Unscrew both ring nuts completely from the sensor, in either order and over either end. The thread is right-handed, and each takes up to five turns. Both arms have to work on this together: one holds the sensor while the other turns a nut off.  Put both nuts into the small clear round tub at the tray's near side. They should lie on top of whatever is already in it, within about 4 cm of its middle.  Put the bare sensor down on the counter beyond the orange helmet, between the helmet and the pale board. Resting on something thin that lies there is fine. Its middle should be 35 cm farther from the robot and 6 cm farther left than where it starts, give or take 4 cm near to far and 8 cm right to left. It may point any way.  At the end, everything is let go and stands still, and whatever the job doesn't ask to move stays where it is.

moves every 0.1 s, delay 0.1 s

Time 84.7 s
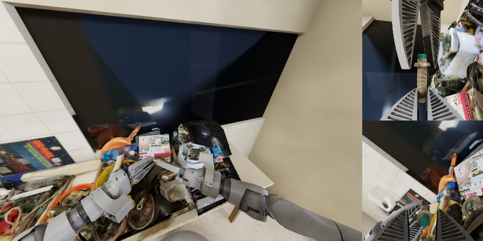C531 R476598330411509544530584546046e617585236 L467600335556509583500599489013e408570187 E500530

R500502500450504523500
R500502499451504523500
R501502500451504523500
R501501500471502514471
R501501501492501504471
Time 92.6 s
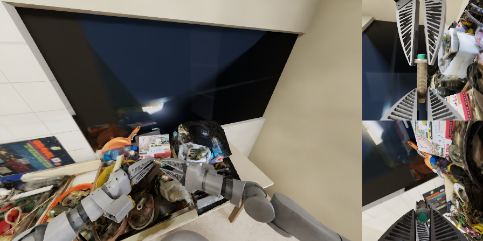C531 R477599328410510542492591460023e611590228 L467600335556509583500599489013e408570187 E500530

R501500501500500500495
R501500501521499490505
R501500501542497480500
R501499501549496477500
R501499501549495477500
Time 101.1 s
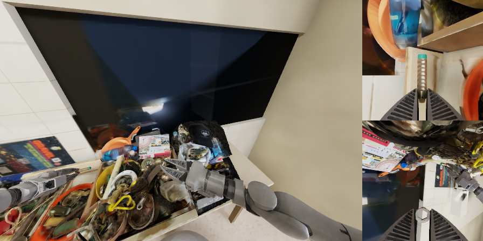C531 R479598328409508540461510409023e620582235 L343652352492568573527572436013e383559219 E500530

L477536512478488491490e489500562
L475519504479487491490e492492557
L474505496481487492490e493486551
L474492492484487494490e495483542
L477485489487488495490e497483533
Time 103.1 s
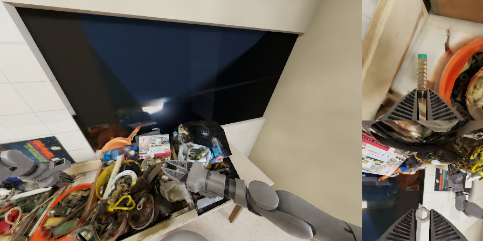C531 R480601327409513540461510408023e621579235 L329664347494595530561527425013e379555254 E500530

R500511493497499493500 L499512504
R499512492497499492500 L500514505
R498511492497499493500e499502501 L500512506
R499506496498499496500e496506497 L500507504
R497507493497499497500 L500507504
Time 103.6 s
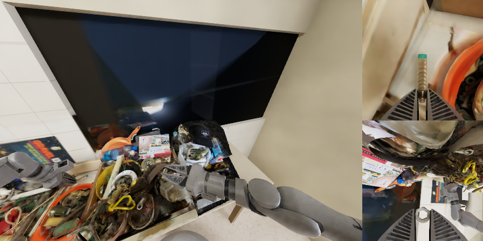C531 R480606324411525538464510407023e622578237 L328669348494595530561527425013e380557258 E500530

R496510492497500496500 L500510503
R496505495498500497500 L501507502e501498508
R496505495498500497500 L501505502e501497507
R495508493498499496500 L497504501
R494509492497499495500 L499505503
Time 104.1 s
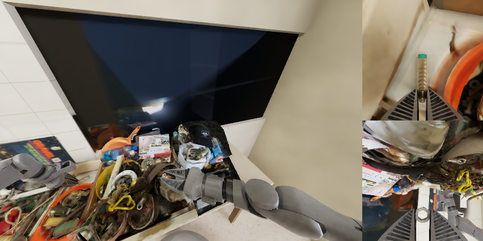C531 R478611320413533536465509407023e621580238 L328673349494595530561527425013e381557261 E500530

R494508493498499495500 L500505502
R495504496 L500502501
R495504497499500498500 L501502500
R495508495498500496500 L501504500
R496504497 L501504499
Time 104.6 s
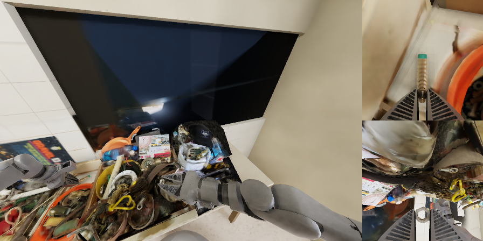C531 R476616317415540533467508406023e618584240 L328674350494595530561528426013e381558262 E500530

R495503497499500498500 L501502499
R493507494498499497500
R495504497
R495503499500500497500 L500501500500501500514
R493508494499500496500 L500501500500501500512
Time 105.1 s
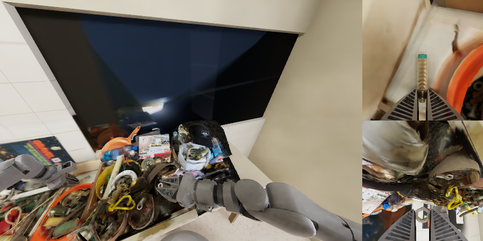C531 R474619315417545532468507406023e615588242 L328674350494595530561528425013e381558263 E500530

R495503497 L500501499499500500510
R495503499500499498500
R494507496499499497500
R495504498
R494503499500500497500
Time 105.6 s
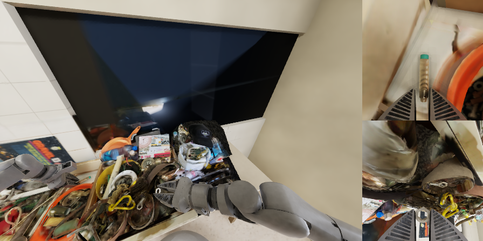C531 R472624312419550530469507405023e611592245 L328674350494595530560527425022e381558263 E500530

R493507496499500496500
R494503499
R494503499499500498500 L500498499
R493508497499499496500 L500496499
R494505498 L500496500
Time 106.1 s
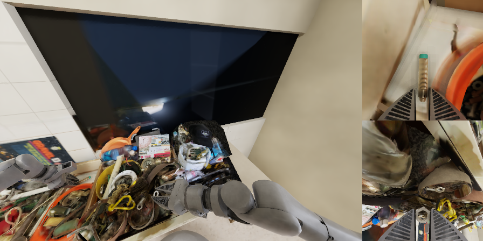C531 R469628310422556528470506405023e604597249 L328674350494595529560527425022e381557263 E500530

R494504500499500498500 L500493499e497491495
R493508498499500496500 L501489498e496489491
R491510495498499496500e483508519 L497485495
R490509497498499496500e484506521 L499485494
R495505501 L500492495
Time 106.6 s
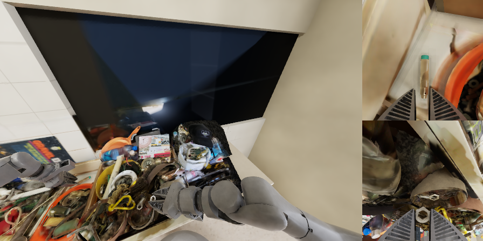C531 R466633308426562525471505404023e597601254 L329669349494595530561527425022e380554260 E500530

R494504499499499497500 L500493495
R492508496498499496500 L501488496
R492505497e490502515 L500491497
R492505497499499498500e491500518 L500493495
R493508501499500496500 L501488496
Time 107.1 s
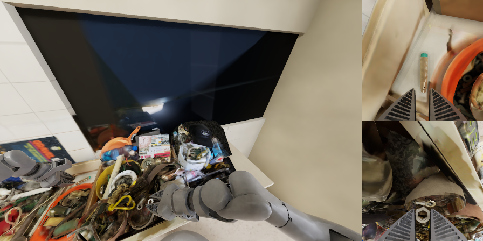C531 R463636307429566523472504404023e590603259 L328665347494595530560527425022e379551256 E500530

R494505500499500497500 L501491496
R491505497498499497500e486501517 L501493495e499499490
R491509496498498496500e486498524 L501489496e498498488
R494504503500499497500 L503494496
R494504503499499497500 L502494494500501500518
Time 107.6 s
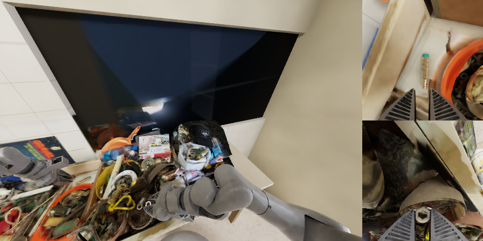C531 R460640307433571521473504404023e583604267 L328660345494595530560527425022e378549252 E500530

R492508500498499495500e487494526 L502488496500500500518
R494505502499500497500 L502493496499500500511
R494501507 L502494496
R493504503500500500500 L502489497
R496503502e504493514 L501492498
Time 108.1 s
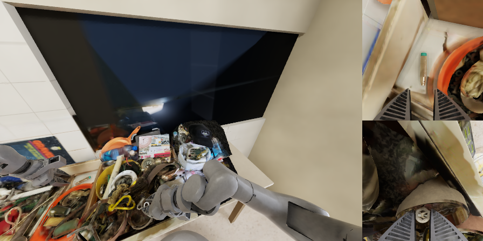C531 R457644307436575519474502403023e580603274 L329654344494595530561527425039e377547249 E500530

R497499501e505493513 L502499497e500503495
R501498505501500500514 Le500504497
R500500502500500500510 L502500502
R500500499500500500506 L501499502
hold
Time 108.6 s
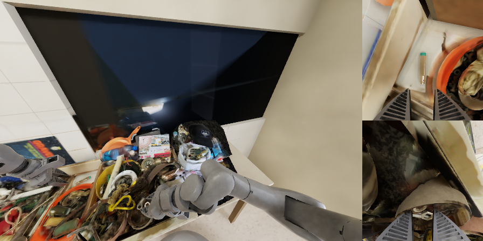C531 R457644307436575519474503403032e580601276 L329654343494595529560527425039e377547248 E500530

hold
hold
R500496498
R501492499
R502488500e503492514
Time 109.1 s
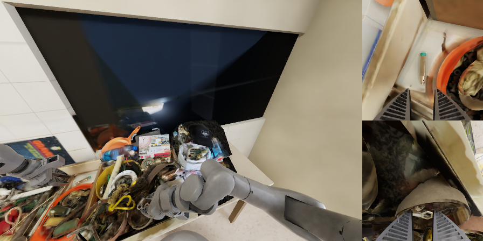C531 R457642307436575519474503404032e580601277 L329654343494595529560527425039e377547248 E500530

R503488498e506489518
R504487506
R503488504
R502489503e506488517
R501491501e509485521
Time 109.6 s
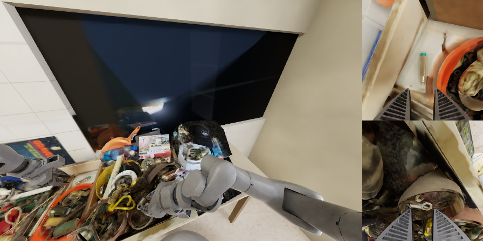C531 R458637305436575518475502403032e581598283 L329654343494595530560527425039e377547248 E500530

R503490507
R502491505
R502493502e507486516
R501493502e510483519
R502491507
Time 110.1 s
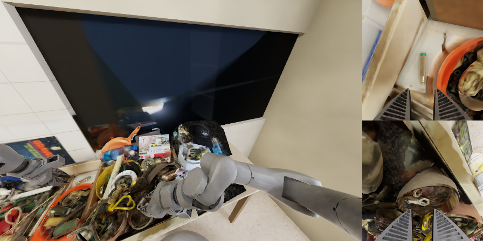C531 R459634305436575518475502403032e584592289 L329654343494595530560527425039e377547248 E500530

R502492505
R501495501
R501495502e506487512
R500495502e507485514
R501494505
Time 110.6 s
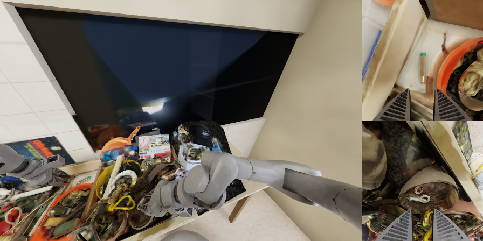C531 R459632306436575519474502403032e586588294 L329654343494595530560527425039e377547248 E500530

R501495503
R501497501
R501497501
R501496501e503492507
R501496502e504491508
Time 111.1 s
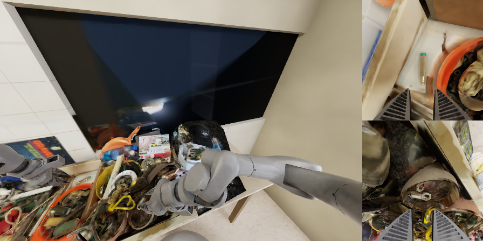C531 R459630305436575519474502403032e587585296 L329654343494595530560527425039e377547248 E500530

R501496503
R501497501
R501497500
R500497501
R500497502
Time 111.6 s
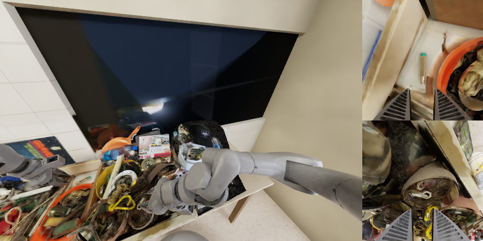C531 R460629306436575519474503403032e588583298 L329654343494595530560527425039e377547248 E500530

R500497502
R500497502
R500497501e502495504
R500498501
R500499502
